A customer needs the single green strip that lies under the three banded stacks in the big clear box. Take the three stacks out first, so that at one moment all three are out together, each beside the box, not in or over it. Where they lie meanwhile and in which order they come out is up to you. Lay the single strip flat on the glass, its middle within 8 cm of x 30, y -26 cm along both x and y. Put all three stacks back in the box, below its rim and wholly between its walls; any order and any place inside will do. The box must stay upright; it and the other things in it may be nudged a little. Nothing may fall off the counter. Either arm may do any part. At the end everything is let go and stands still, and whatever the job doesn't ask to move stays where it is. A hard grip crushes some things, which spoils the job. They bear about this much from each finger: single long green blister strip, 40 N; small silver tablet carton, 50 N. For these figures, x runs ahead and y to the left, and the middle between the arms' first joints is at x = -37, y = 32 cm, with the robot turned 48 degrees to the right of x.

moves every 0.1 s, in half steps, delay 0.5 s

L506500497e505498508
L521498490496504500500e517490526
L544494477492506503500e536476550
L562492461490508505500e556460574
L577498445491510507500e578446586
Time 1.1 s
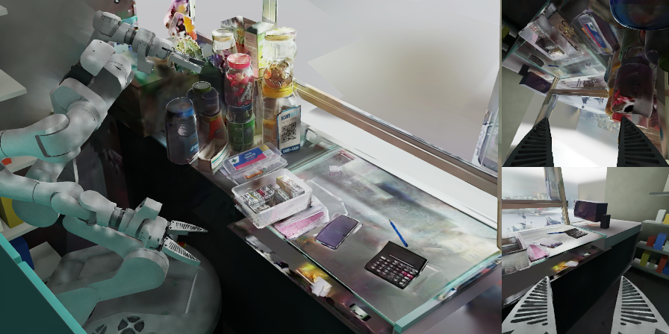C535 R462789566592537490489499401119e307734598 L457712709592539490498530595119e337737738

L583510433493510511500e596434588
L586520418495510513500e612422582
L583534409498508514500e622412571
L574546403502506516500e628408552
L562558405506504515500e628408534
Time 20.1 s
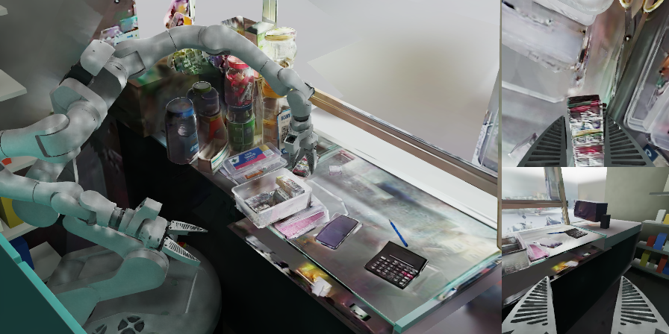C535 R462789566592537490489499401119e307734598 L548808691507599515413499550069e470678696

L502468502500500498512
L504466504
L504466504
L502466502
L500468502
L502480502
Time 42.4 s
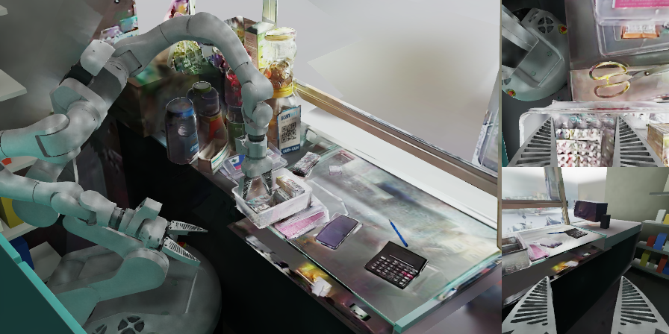C535 R462789566592537490489499401119e307734598 L502802638500600500580499561103e461661677

L502510504
L502510504
L502506504
L502504504
L505504506
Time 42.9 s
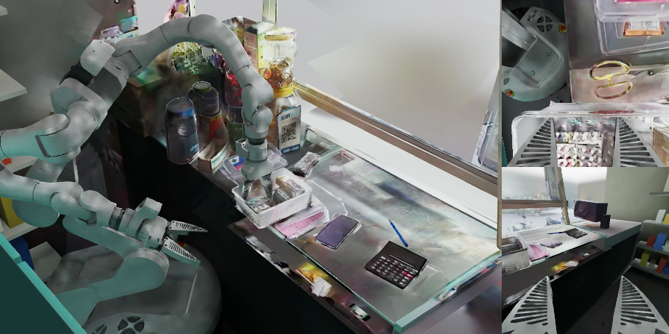C535 R462789566592537490489499401119e307734598 L502804638500600501580499561103e462663676

L507504507
L509504509
L507504509
L505504511
L505504511
L505504510
L503502510
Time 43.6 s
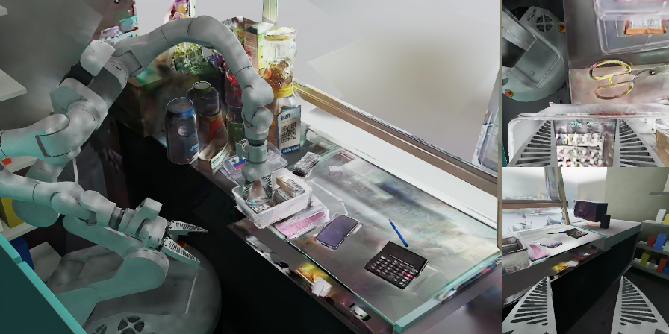C535 R462789566592537490489499401119e307734598 L503805638501600500580499560103e462664676

L503502510
L501502510
L501502510
L501496508
L499490508
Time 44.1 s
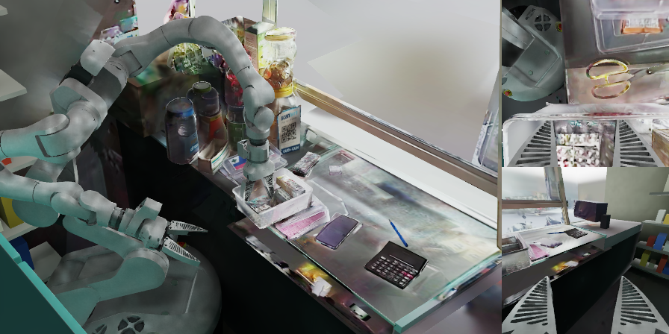C535 R462789566592537490489499401119e307734598 L504805639501600500580499560103e462664677

L499490508502502500517
L499494506502502500517
L496498504502500502510
L496500504
L496500502
L494500503
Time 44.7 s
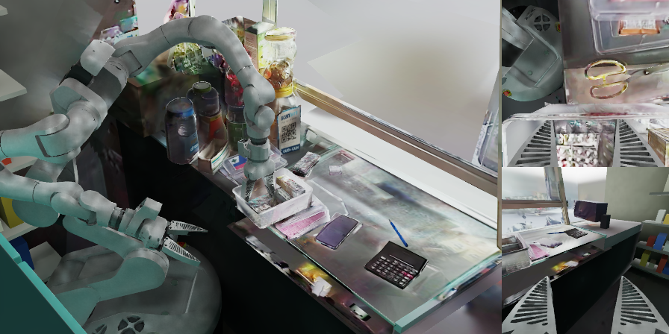C535 R462789566592537490489499401119e307734598 L505804640501600501580499560114e462663677

L496500502
hold
hold
hold
hold
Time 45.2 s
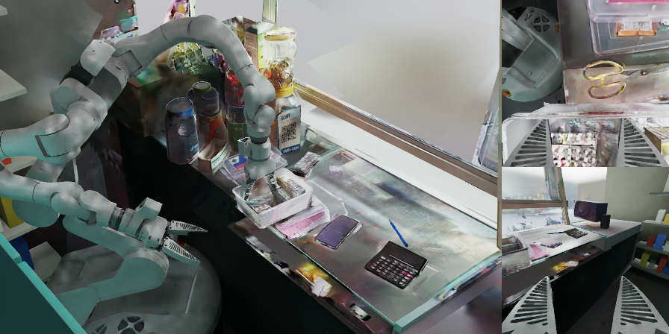C535 R462789566592537490489499401119e307734598 L505804640501600501580498560119e462663677

L504504500
L506506497
L504510496
L502510498
L500510500
L502508500
L504506500
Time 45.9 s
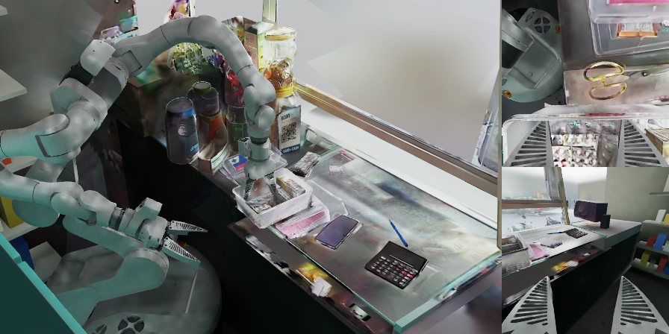C535 R462789566592537490489499401119e307734598 L505804640501600501580499560119e462664676

L504504500
L506502499
L506502499
L506500501500500498495
L506500501500500498495
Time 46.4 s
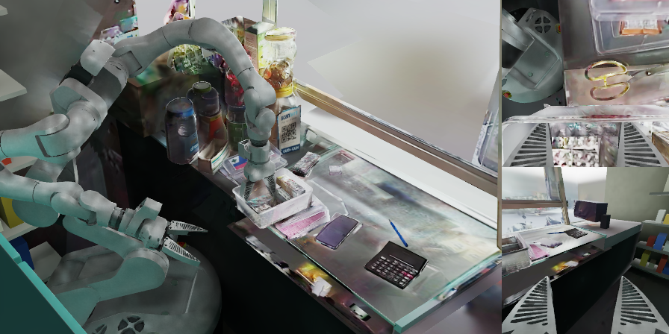C535 R462789566592537490489499401119e307734598 L504806640500600502580499560119e463665676

L504500502500500498494
L502500502500500498494
L502500502500500500495
L502500502500500500507
hold
hold
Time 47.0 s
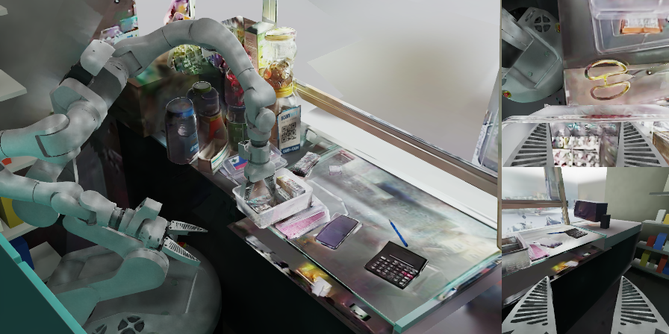C535 R462789566592537490489499401119e307734598 L504806639500600501580499560117e463665676

hold
hold
L498488502
L498476504
L498468502
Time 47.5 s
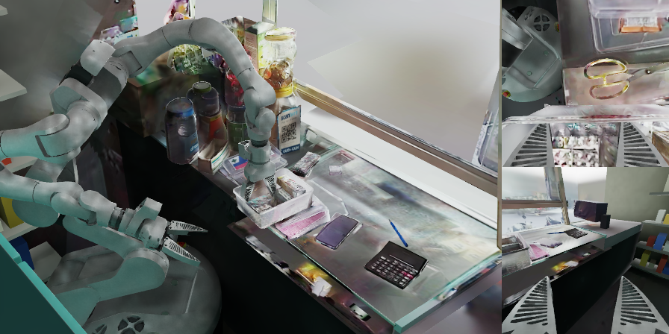C535 R462789566592537490489499401119e307734598 L505806639501600501580499560117e463664676

L498466498
L498466496
L498466496
L497466494
L497466494
L498472496
L498472496
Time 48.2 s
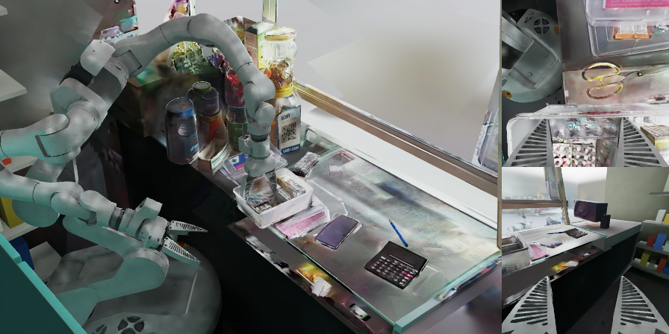C535 R462789566592537490489499401119e307734598 L505800641501600502580498560117e461661677

L497470494e483478490
L497466494e481476488
L499464490
L499464490
L497464492
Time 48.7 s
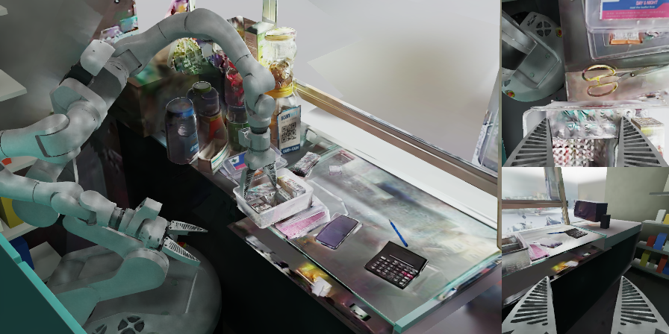C535 R462789566592537490489499401119e307734598 L505793641501600502580498560117e459657677

L497472494
L498474496e483482488
L498470496e478480484
L501464490
L501464490
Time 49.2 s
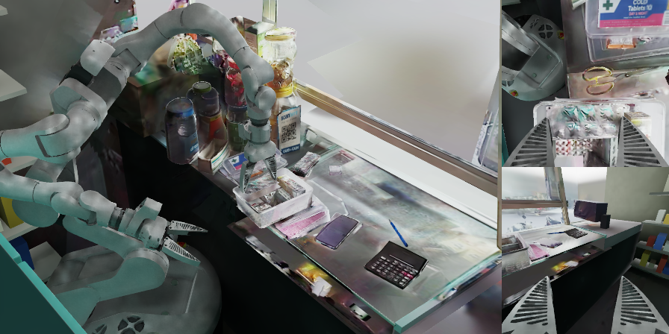C535 R462789566592537490489499401119e307734598 L505786640501600502580498560117e455653676

L500466496
L500466496
L500472496e480484482
L502472496e476484479
L503468490
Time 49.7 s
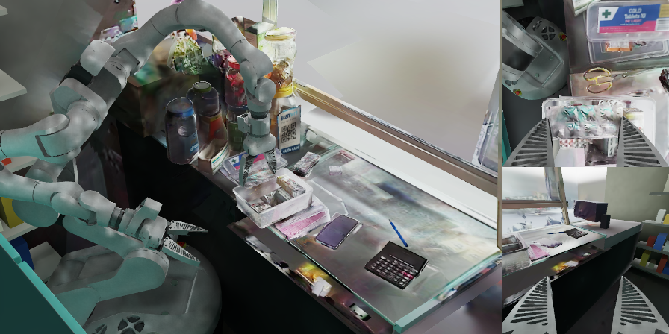C535 R462789566592537490489499401119e307734598 L505780640500600502580499560117e452649674

L503464492
L502466498
L500466496e478484484
L500466496e474484479
L503470492
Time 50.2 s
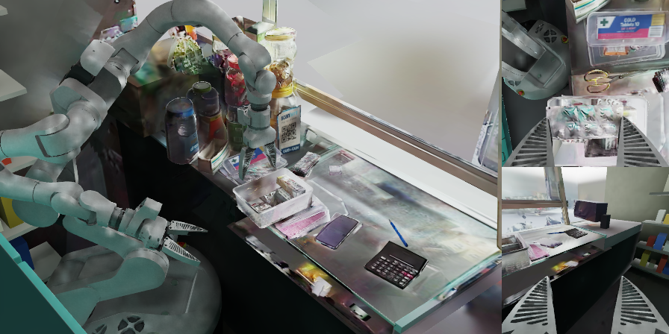C535 R462789566592537490489499401119e307734598 L504773640500600501580499560117e448646672

L503482492
L501494494
L501496494
L501496494
L500498496
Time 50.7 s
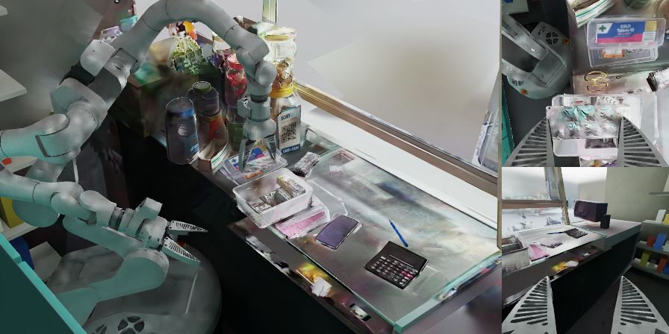C535 R462789566592537490489499401119e307734598 L504766641500600502580499560117e445644670

L498498496
hold
hold
hold
hold
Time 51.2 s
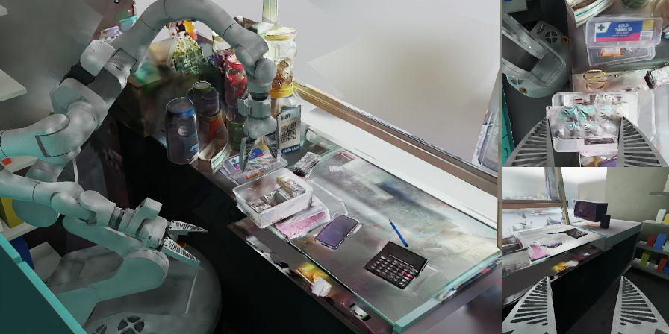C535 R462789566592537490489499401119e307734598 L505765640501600501580498560117e444643669

hold
L513506489496500498500e506504503
L546526461487500491500e525520509
L596550425476498482500e551542521
L638566402465492476500e571568528
L675578405459480472500e585590537
L702582432458466468500e587610543
L715588483462450468500e580624548
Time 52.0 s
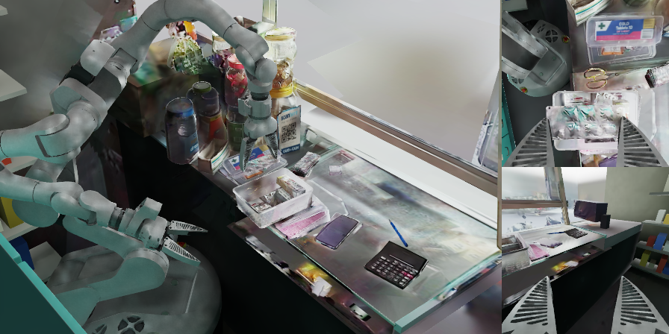C535 R462789566592537490489499401119e307734598 L508766637503600498580498560117e447647671

L710596546469438471500e568628549
L686602604477434476500e554626548
L646602641486436481500e537612544
L600590642493446489500e524590536
L553562599497466494500e512558521
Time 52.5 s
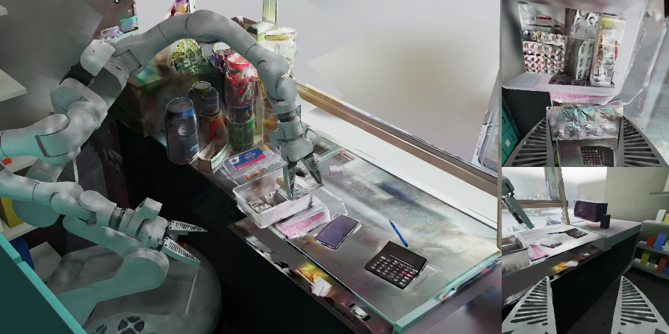C535 R462789566592537490489499401119e307734598 L559784619538588471561499579117e463667680

L519534548500484498500e505528510
L505512513
L502502504
L502502504
hold
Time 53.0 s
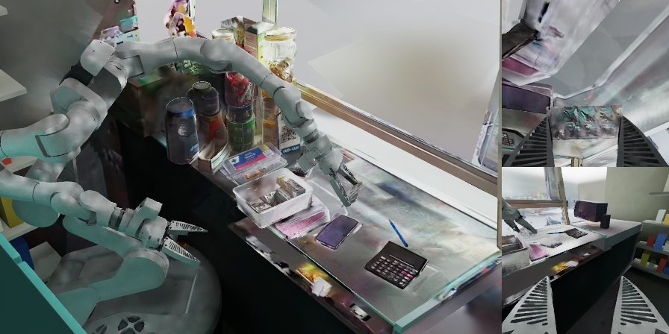C535 R462789566592537490489499401119e307734598 L587802645559579485524501597117e472687687

hold
hold
hold
hold
L500512500
L500522500
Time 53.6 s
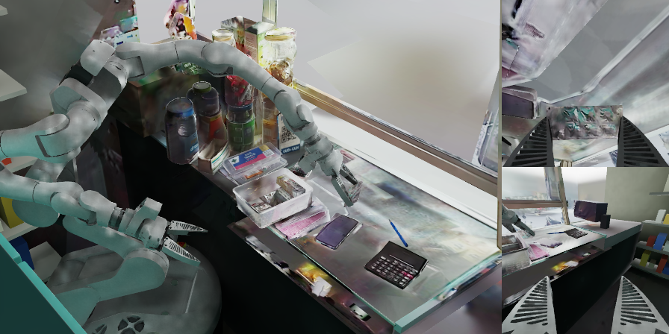C535 R462789566592537490489499401119e307734598 L587802645559579485523501597117e472690688

L498528500
L498526498
L500524498
L500514498
L496512498
L494510499
L494510499500502502514
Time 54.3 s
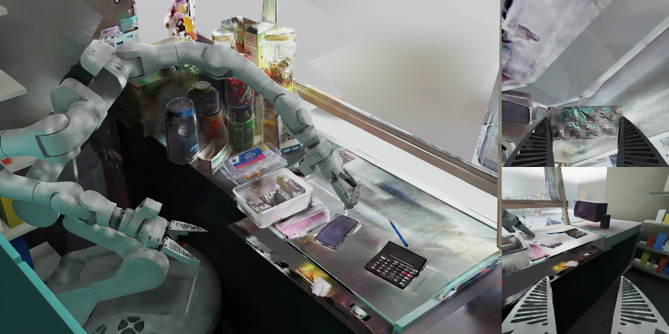C535 R462789566592537490489499401119e307734598 L587807646559579486521502598117e473692687

L494508499500502502505
L494508499
hold
hold
hold
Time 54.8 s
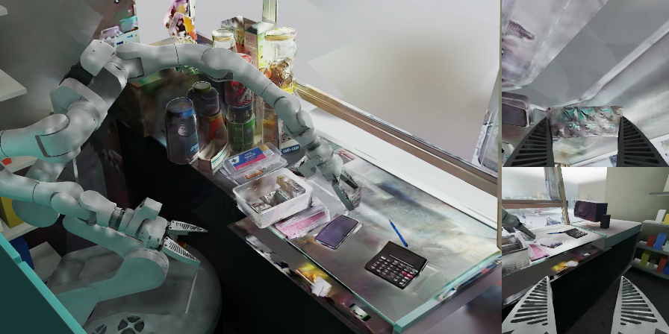C535 R462789566592537490489499401119e307734598 L588808646560579485521502598118e473694687

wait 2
L500488500
L500476500
L500466500
L502464502
L502464500
L502464500
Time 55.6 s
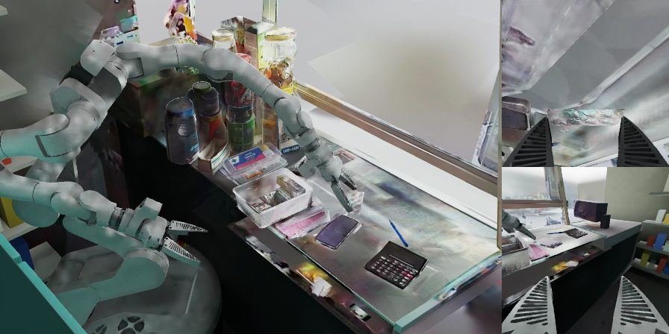C535 R462789566592537490489499401119e307734598 L587808645559579485522502597119e473693687

L500472500
L500484500
L500494498
hold
hold
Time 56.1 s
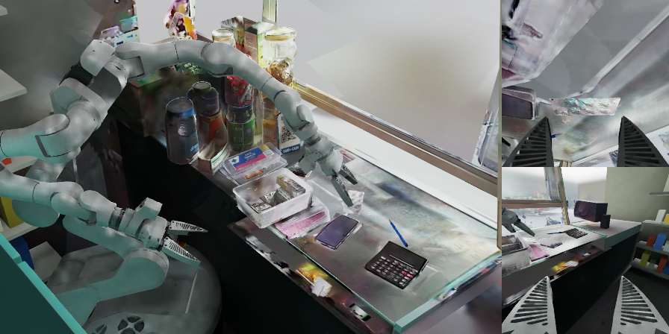C535 R462789566592537490489499401119e307734598 L587801646559579485523501597119e472689688

hold
hold
hold
hold
L500498502500502500500e500496504
L495496509502510502500e499494508
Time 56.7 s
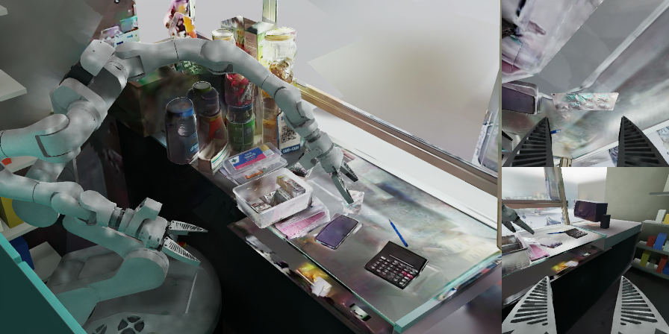C535 R462789566592537490489499401119e307734598 L587800646559579485523501597119e472688689

L490494517504518504500e498488516
L482496534509522505500e498484522
L471498551511526509500e497482526
L455500569514528515500e495478531
L443502591514524521500e494478533
L433500608515520525500e492478535
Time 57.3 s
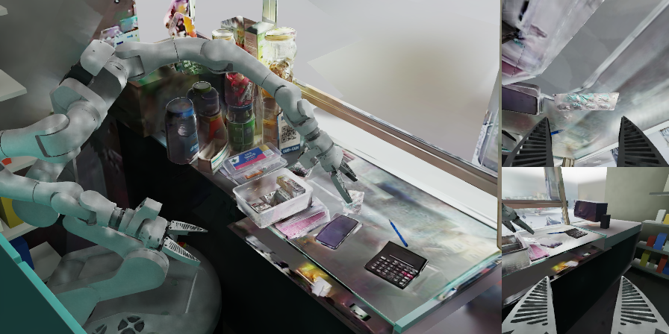C535 R462789566592537490489499401119e307734598 L585799647556581482530500595119e472686691

L427498623515514527500e492478537
L421494629515508529500e490478535
L421488627513504527500e490480533
L426484615511500525500e489480531
L436482597508496521500e491484525
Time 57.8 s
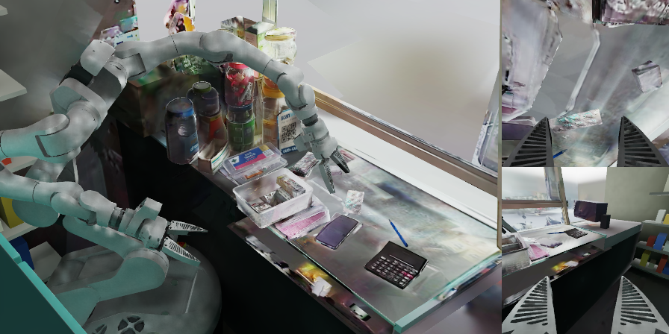C535 R462789566592537490489499401119e307734598 L572799667538591482551496586119e470681698

L451486572506494515500e494490519
L471490547505496510500e495492513
L488494521e499496506
L497500506
L496504504
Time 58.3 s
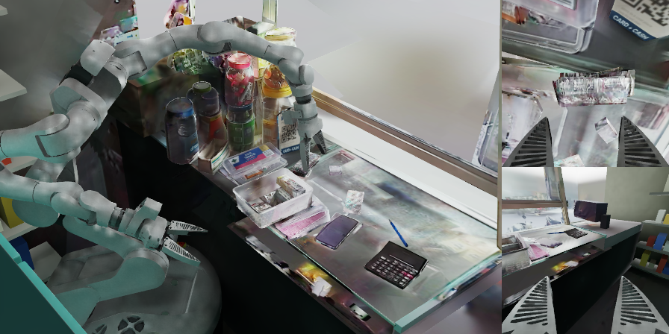C535 R462789566592537490489499401119e307734598 L555797693518598490553499585119e469677704

L496504504
L496504504
L498502502
hold
hold
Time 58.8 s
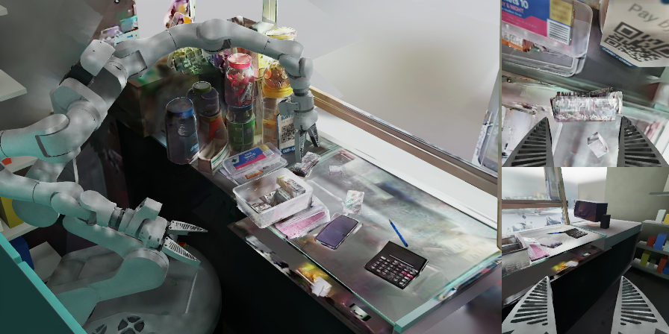C535 R462789566592537490489499401119e307734598 L552795698515599492552499585119e468676706

hold
hold
L500512500
L500524500
L502522500
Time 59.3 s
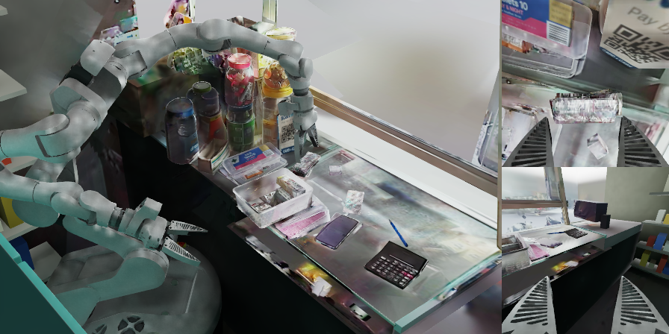C535 R462789566592537490489499401119e307734598 L551795699514599492552499585119e468677706

L504522498
L504524498
L502526496
L504520496
L504516496
L504510496
L504504496
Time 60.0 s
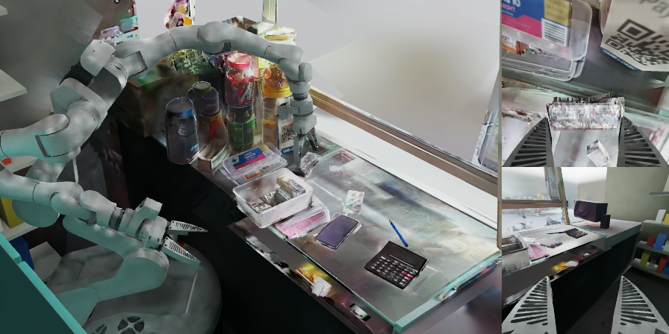C535 R462789566592537490489499401119e307734598 L551801699514599493552499585119e469679706

L504500496498500498481
L504498496498500498481
L503498494498500498489
L505498493498500498491
L504498496498500498491
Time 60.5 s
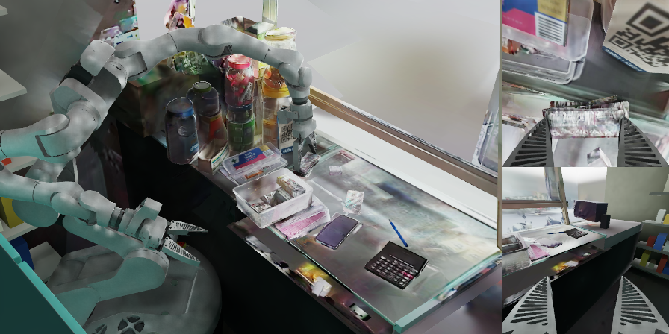C535 R462789566592537490489499401119e307734598 L551804700514599493552499585116e469681706

L502498498500500500491
hold
hold
L498490502
L498478502
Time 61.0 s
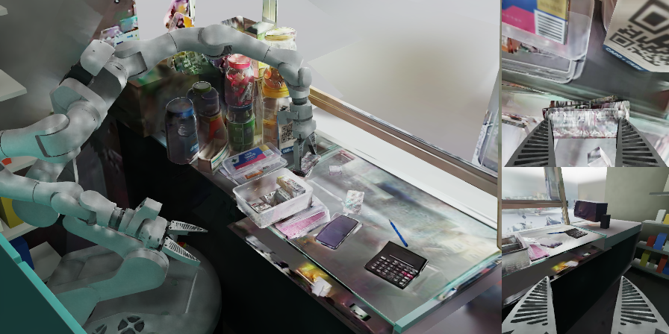C535 R462789566592537490489499401119e307734598 L551804699514599492552499585111e469681707

L498470502
L498468504
L500468504
L500470504
L500470504
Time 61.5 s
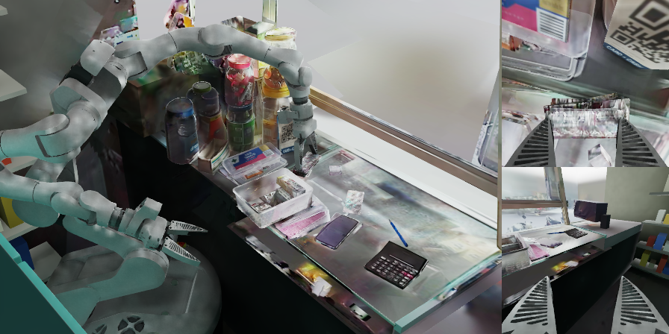C535 R462789566592537490489499401119e307734598 L551801698515599492552500586111e469680707

L500468504
L500468502
L500468502
L500468502
L500468502e494478485
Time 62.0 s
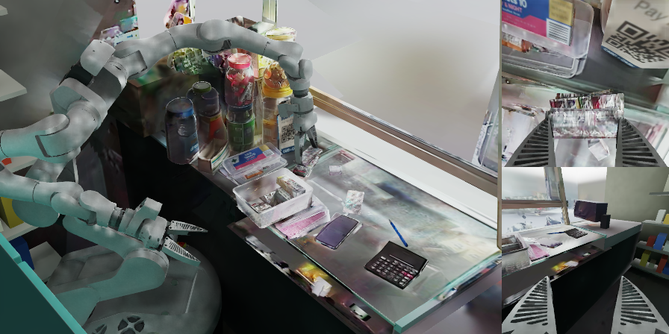C535 R462789566592537490489499401119e307734598 L551794698515599492552500586111e468676707

L500480502e496484486
L507486493
L503494494
L504498496
L502498496
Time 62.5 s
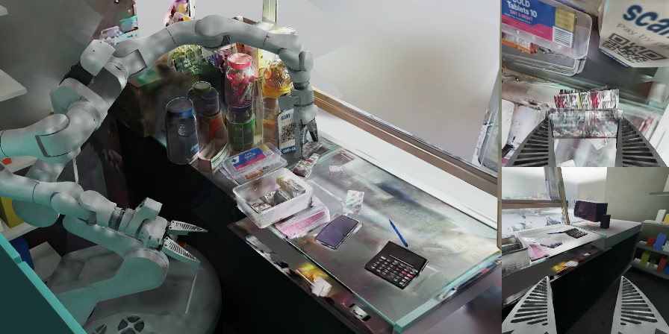C535 R462789566592537490489499401119e307734598 L550788700513599493552499586111e467673706

L502498496
hold
hold
hold
L500498486498502498490e498496502
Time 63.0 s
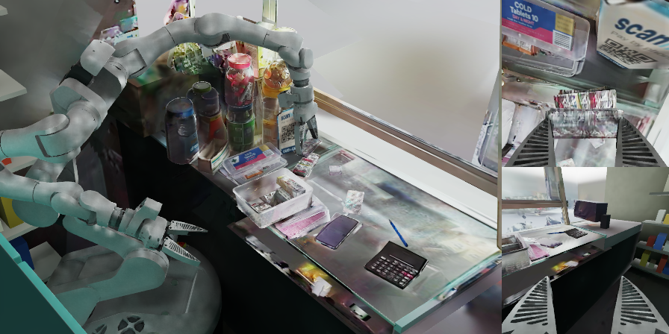C535 R462789566592537490489499401119e307734598 L551787699514599492552499586111e466671705

L496494448498510498490e494484497
L486486405498518496490e491472489
L469480363495524494490e484456482
L451474342495530494490e478444478
L428472335495532494490e473440475
L401478346498528496490e467438473
L383484370502524498490e463438472
L375490401506522499490e463442472
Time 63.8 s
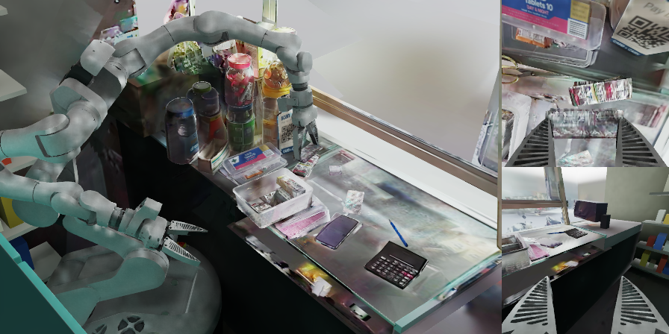C535 R462789566592537490489499401119e307734598 L546785677515598486562501578111e464665702

L376498433508516501490e463448474
L391502462510512501490e465456478
L416504483510508501490e472468483
L449502495506504499490e483480490
L482500502e492490497
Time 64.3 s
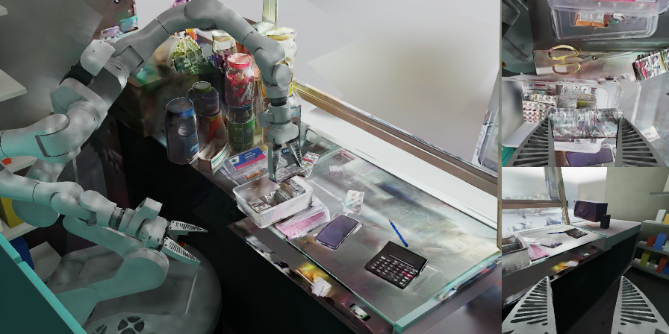C535 R462789566592537490489499401119e307734598 L522782645512598482576502565111e457653697

L498500502
hold
hold
hold
L501512506
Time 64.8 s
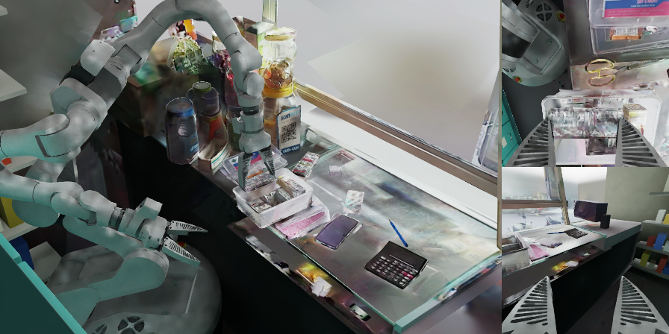C535 R462789566592537490489499401119e307734598 L504782640510599487580500560111e452646693

L501522510
L501520510
L503522506
L502528504
L500532504
L500534504
L502534504
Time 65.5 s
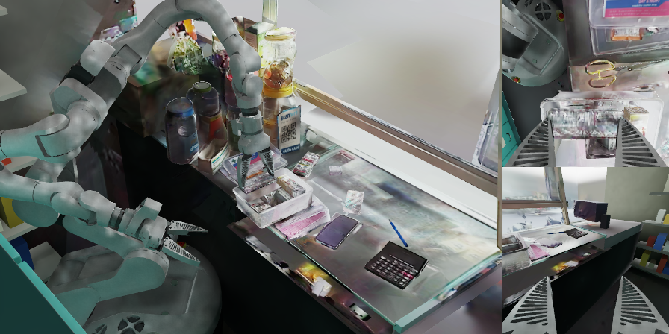C535 R462789566592537490489499401119e307734598 L504785640510599486580500561111e453647693

L500526504
L500526502
L502530502
L502534504
L502534504
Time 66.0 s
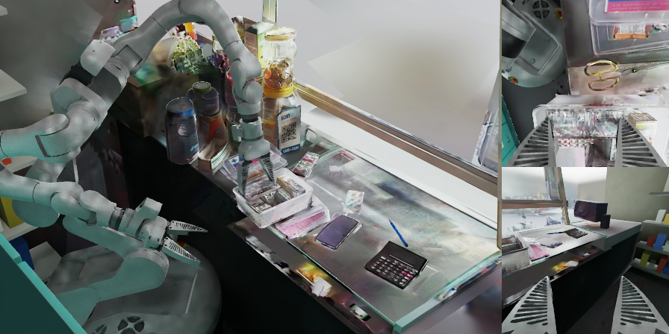C535 R462789566592537490489499401119e307734598 L504792641511599486579500561111e455650693

L502534504
L502526502
L502526502
L504528504
L504524504
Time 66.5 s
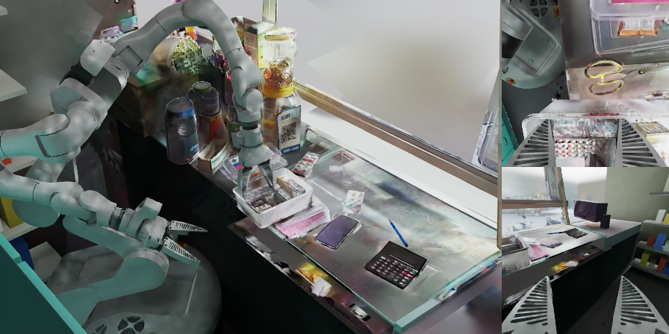C535 R462789566592537490489499401119e307734598 L504799641510599486580500561111e458654692

L504512502
L504504502
L504502504502500500514
L504502504502500500510
L502502504500500500508
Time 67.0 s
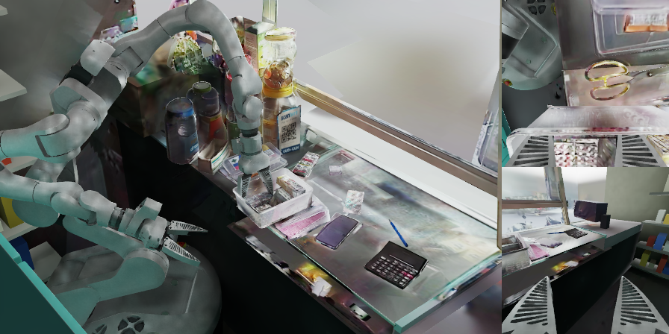C535 R462789566592537490489499401119e307734598 L503804641510599487580500561111e460656692

L498502504
hold
hold
hold
hold
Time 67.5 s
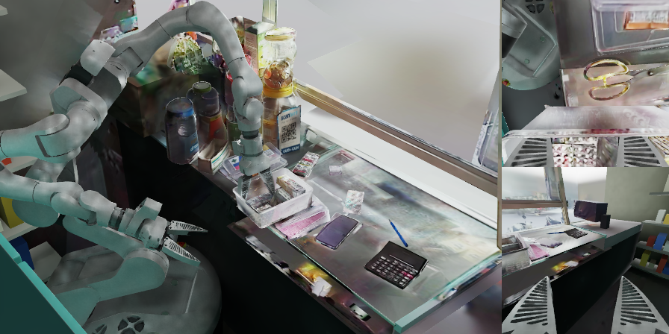C535 R462789566592537490489499401119e307734598 L504805640511599487579500561118e461657691

L500488500
L500476500
L502468500
L500466496
L498466496
L498466496
L498474496
